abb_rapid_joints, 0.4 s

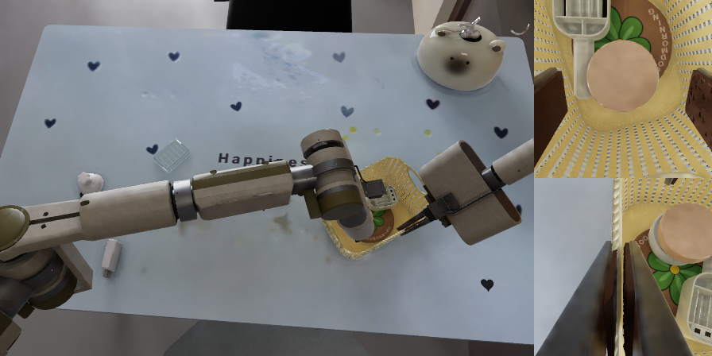R joints -23 41 -76 122 71 -110, 427 -260 86, -26 59 -76, 86 51 11, 2. L joints 17 109 -55 -74 69 0, 454 -171 92, 5 -28 -96, -97 -26 2, 67. Camera 196 -57 849, 39 7 -92, 5 -100 -5
T_ROB_R: MoveAbsJ [-23.5,40.9,-76.0,122.0,70.8,-109.7], vmax, fine, tool0;
T_ROB_R: g_MoveTo 2.4;
T_ROB_L: MoveAbsJ [17.5,109.2,-55.4,-74.5,68.8,-0.4], vmax, fine, tool0;
T_ROB_L: g_MoveTo 66.5;

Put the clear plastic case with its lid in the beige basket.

T_ROB_R: g_MoveTo 0.0;
T_ROB_L: MoveAbsJ [11.1,96.4,-70.1,-77.8,70.9,-8.6], vmax, fine, tool0;
T_ROB_L: g_MoveTo 75.5;
